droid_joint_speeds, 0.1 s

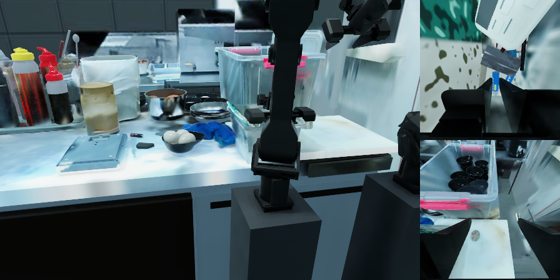R joints 0 70 74 -44 1 -1, 354 -173 281, 76 -1 -65, 0 -100 2, 86. L joints -24 90 54 -54 -1 -24, 229 68 39, -1 2 -100, -1 -100 -2, 9. Camera -449 378 335, 91 -16 -38, -17 -98 -1

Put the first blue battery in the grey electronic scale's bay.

[0.00, 0.00, 0.00, 0.00, 0.00, 0.00, 0.00, -0.01, -0.08, 0.07, -0.16, 0.00, -0.01, 0.98]
